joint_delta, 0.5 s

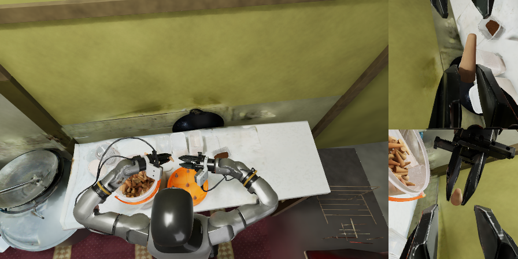R joints -60 -78 53 -17 17 -37 15, 250 -3 309, 20 97 -13, 33 6 94, 31. L joints -63 92 -41 -30 -37 -3 -38, 271 50 303, 41 -82 -40, -55 12 -82, 14. Camera -88 -49 1114, 52 -1 -86, -1 -100 0

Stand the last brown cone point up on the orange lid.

R488528503499495529502501 L500500500500500500500497
